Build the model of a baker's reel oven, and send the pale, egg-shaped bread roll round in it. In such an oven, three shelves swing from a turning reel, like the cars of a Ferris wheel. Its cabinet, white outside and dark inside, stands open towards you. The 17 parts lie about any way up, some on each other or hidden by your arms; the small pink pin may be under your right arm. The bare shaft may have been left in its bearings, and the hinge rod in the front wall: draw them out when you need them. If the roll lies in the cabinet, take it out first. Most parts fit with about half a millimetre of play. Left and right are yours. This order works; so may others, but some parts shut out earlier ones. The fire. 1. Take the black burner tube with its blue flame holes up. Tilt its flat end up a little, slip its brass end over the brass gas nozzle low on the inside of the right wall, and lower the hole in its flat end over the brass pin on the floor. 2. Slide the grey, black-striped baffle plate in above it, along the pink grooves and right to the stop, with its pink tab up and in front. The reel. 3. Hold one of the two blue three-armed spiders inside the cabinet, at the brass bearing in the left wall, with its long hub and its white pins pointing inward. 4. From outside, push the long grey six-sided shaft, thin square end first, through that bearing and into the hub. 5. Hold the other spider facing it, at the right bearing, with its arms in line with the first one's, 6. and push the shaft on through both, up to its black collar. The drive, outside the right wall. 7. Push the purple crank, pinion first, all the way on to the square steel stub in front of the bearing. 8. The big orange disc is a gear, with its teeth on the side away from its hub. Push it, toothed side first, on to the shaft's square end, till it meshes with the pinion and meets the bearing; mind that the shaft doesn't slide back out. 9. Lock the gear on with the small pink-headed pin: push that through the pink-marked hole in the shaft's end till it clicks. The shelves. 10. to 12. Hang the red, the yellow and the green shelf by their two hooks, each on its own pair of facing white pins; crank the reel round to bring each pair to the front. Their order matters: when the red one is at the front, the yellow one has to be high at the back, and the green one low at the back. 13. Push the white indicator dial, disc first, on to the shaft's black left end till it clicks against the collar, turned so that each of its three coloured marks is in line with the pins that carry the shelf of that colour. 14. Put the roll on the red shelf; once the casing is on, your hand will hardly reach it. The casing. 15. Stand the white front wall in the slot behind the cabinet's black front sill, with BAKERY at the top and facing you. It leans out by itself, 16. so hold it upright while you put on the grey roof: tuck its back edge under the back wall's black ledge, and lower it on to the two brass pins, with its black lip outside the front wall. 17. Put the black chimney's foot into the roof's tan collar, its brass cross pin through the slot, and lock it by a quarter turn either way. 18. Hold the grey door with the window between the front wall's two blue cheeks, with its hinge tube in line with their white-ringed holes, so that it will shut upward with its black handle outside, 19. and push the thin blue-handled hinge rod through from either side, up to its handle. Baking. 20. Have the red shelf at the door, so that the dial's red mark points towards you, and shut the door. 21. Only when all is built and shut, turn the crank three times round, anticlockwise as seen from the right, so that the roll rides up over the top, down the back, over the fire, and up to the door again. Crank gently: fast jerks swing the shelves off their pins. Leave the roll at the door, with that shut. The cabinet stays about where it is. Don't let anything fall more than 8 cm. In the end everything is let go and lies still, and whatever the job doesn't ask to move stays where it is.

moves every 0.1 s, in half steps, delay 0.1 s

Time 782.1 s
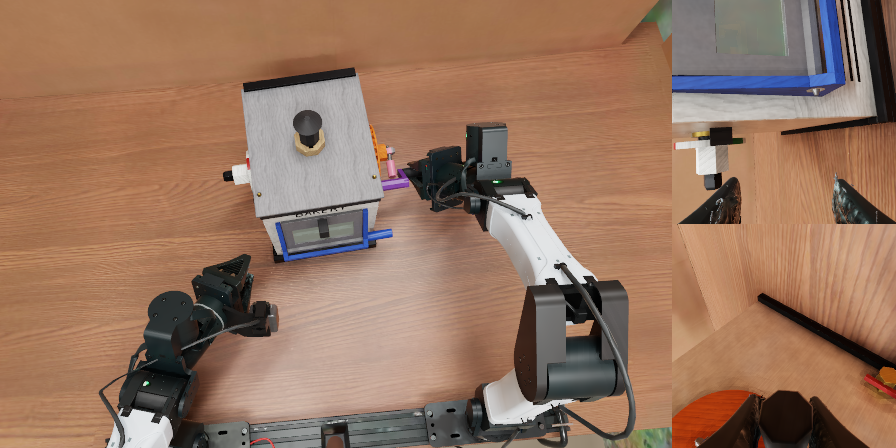C570 R530709348447570548512563423018 L461701299540544580500588452044

R494468528 L529554458481520491500
R494466524506500498500 L531556458478520492500
R494462522506500498500 L533556456478520492500
R495458520508500499500 L531554456481520491500
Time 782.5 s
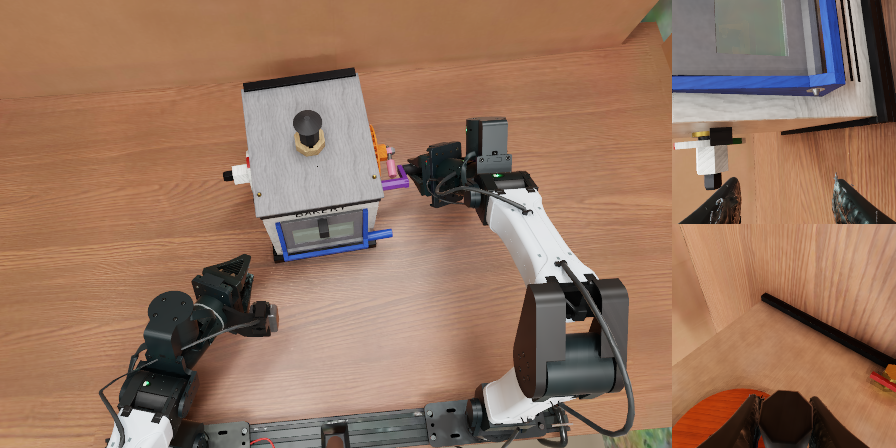C570 R530707348447570548513562422018 L461701299540544580500588452044

R497456520508500501500 L529554458481520491500
R497452518508500501500 L531558458478520492500
R497448518508500503500 L533558456478520492500
R497448514508500503500 L531556456481520491500
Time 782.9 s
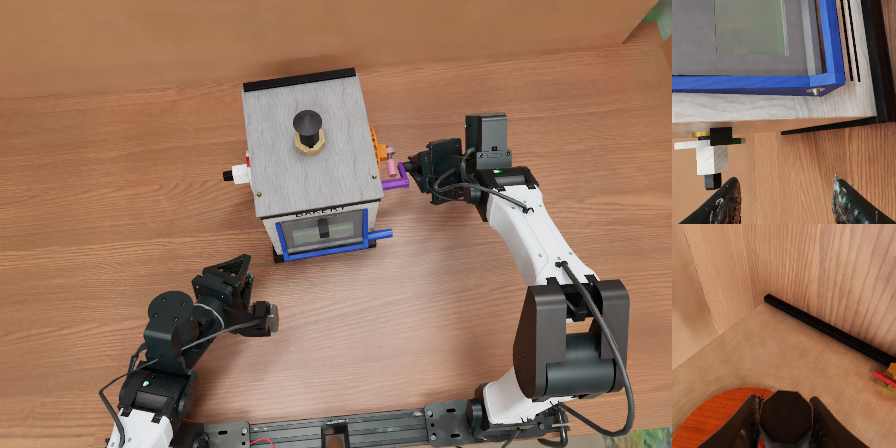C570 R530706349448571548513561422018 L461701299540544580500588452044

R497446512508500503500 L529554458481520491500
R497446512508500503500 L531556458478520492500
R498444506510500503500 L533556456478520492500
R498444502510500503500 L531554458481520491500
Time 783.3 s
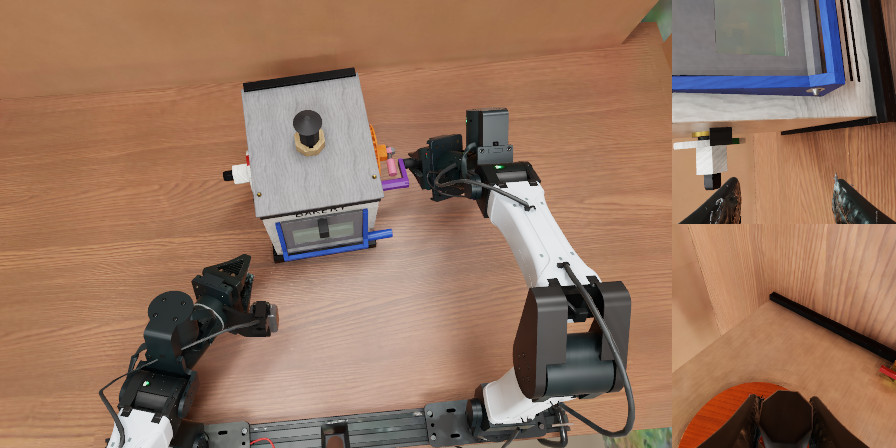C570 R530704350449571547513561422018 L461701299540544580500588452044

R498440498510500503500 L529554458481520491500
R500436496510500503500 L531556458478520492500
R500430494510498503500 L533556456481520491500
R501426490512498503500 L531554456481520491500
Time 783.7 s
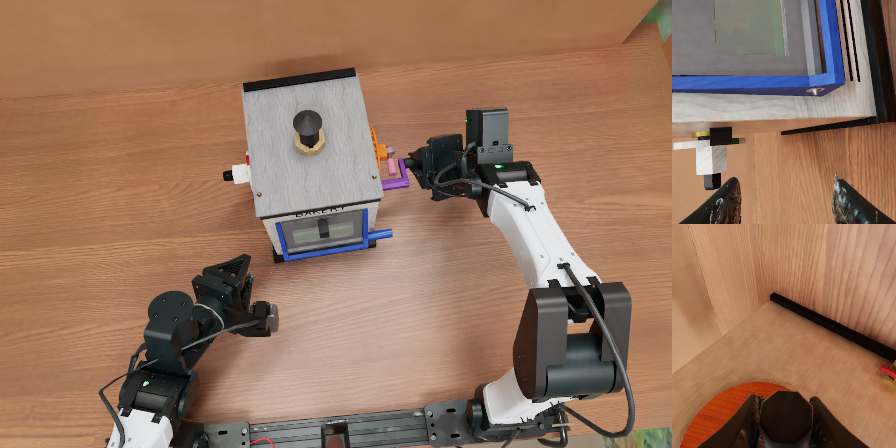C570 R530703350449572548513561422018 L461701299540544580500588452044

R499428488512498503500 L531554458481520491500
R501434484510498503500 L531556458478520492500
R501444484506498502500 L531556456478520492500
R501452480506496502500 L531554458481520491500
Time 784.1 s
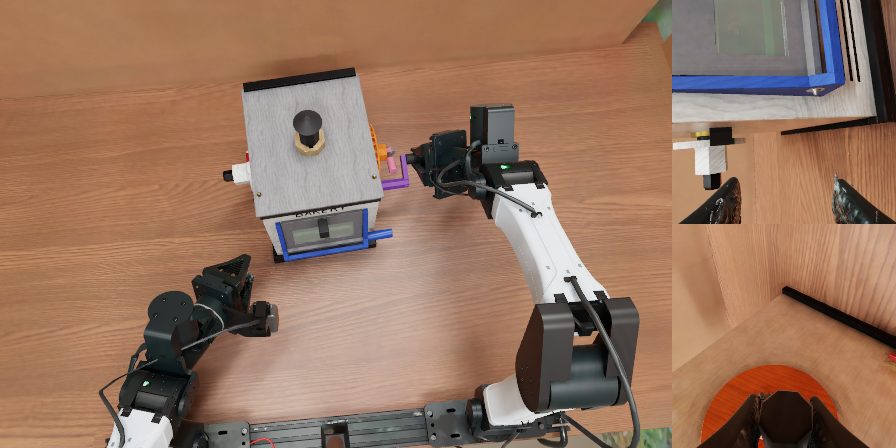C570 R530698349449570550512563423018 L461701299540544580500588452044

R502458478506496502500 L531554458481520491500
R502460476506496502500 L531556456481520491500
R502464474504496502500 L533554456481520491500
R502470470 L533556456478520492500
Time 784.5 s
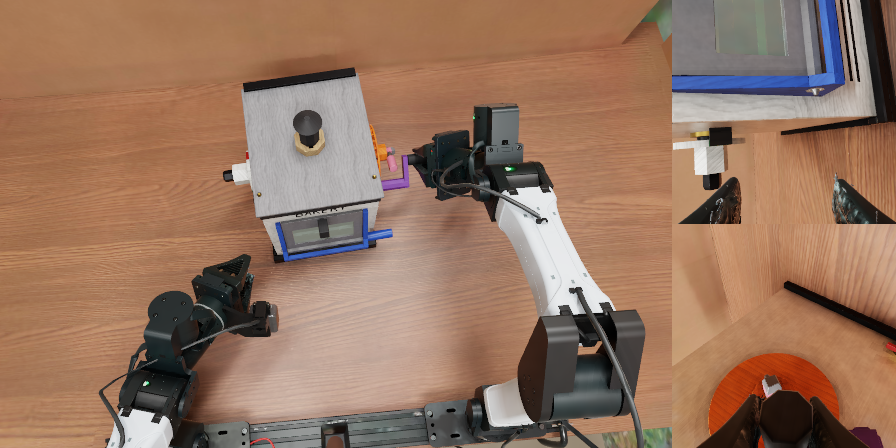C570 R531695347449570550512563423018 L461702299540544580500588452044

R502472470 L531556458478520492500
R502474468504496502500 L529556458478520492500
R502476468 L529554458481520491500
R502478470 L531554458481520491500
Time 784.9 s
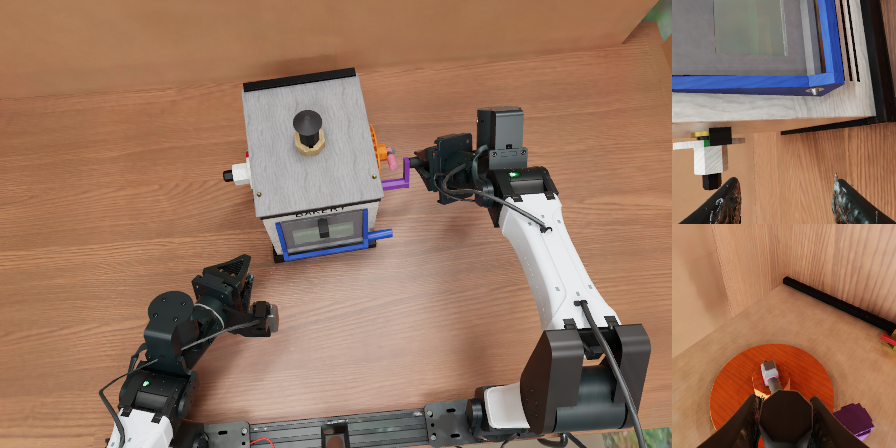C570 R531693344449570550512563424018 L461702299540544580500588452044

R502482470 L533554456479520490500
R502486468 L533554456481520491500
R504490468 L531554458481520491500
R504492468 L531556458478520492500
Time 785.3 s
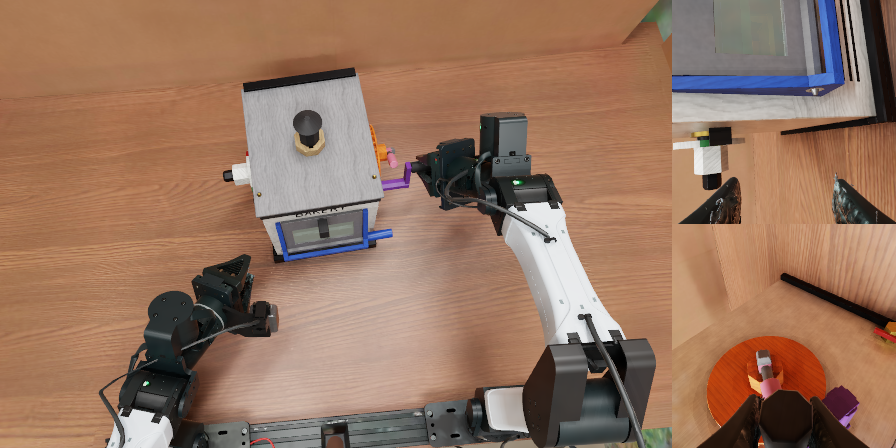C570 R532692342449570551512564424018 L461702299540544580500588452044

R502494468 L531556458478520492500
R504496468 L531554458481520491500
R502498470 L531552458481520491500
R502500470 L531552458481520491500
